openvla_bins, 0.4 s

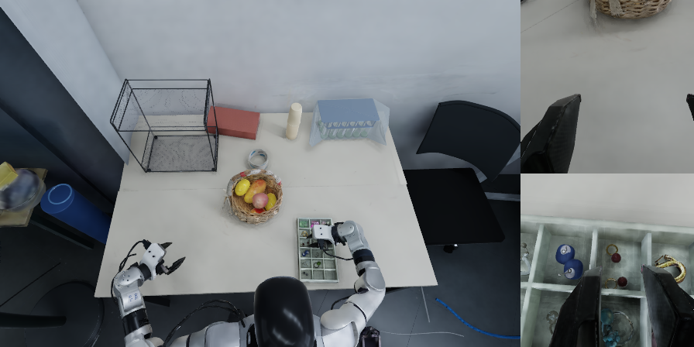R 182 252 1033, -73 36 58, -4 -87 49, 23. L -269 249 900, 58 -31 76, 74 59 -32, 63. Camera 1056, 1 -48 -88

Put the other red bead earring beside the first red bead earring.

128 125 121 128 128 128 67 128 128 128 128 128 128 200
